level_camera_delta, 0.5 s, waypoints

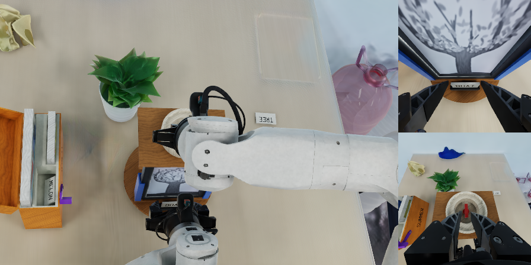R 145 888 466, -1 83 56, 100 -1 4, 19. L 155 1117 405, -6 71 70, 100 0 8, 69. Camera 1170, 17 87 47, 98 -19 0

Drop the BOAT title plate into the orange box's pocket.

R500500500500500500501 L500501503500500500501
